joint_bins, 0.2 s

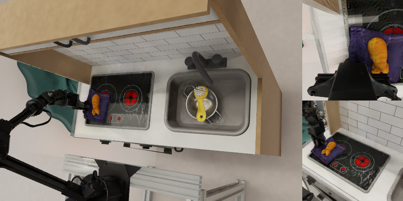R joints 38 28 21 1 40 42, 256 200 18, 1 0 -100, -8 -100 0, 9. Camera 152 -501 696, 16 52 -84, 10 -85 -51

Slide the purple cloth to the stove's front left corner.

134 124 135 127 126 134 101
